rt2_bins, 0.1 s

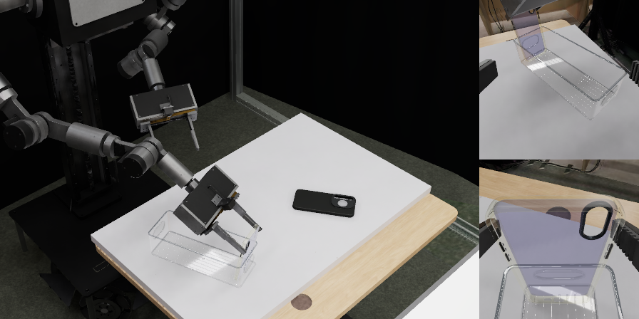R 738 -35 130, 75 31 -58, 37 -93 -1, 74. L 443 -11 207, 85 -33 -41, -37 -93 -3, 92. Base. Camera 1604 -825 1300, -59 52 -62, 66 75 0

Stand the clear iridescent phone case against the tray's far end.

0 128 128 128 128 128 128 147 128 128 128 128 128 128 0 128 128 128
